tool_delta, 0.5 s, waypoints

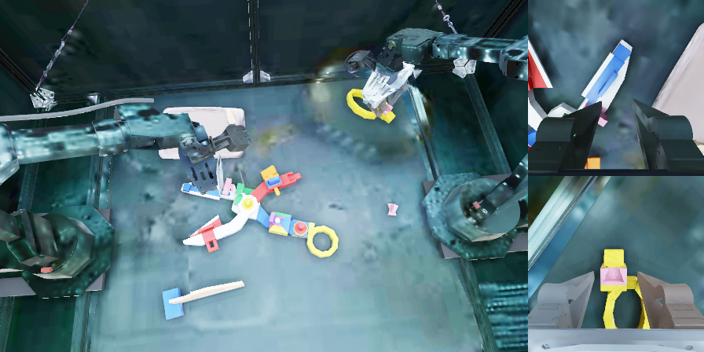R 314 765 500, 13 98 -13, -71 0 -70, 51. L -147 712 291, -1 100 3, -39 -3 92, 35. Camera 795, -1 93 37, 100 1 0

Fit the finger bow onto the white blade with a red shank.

R498499497501499499500 L500500500500500500501
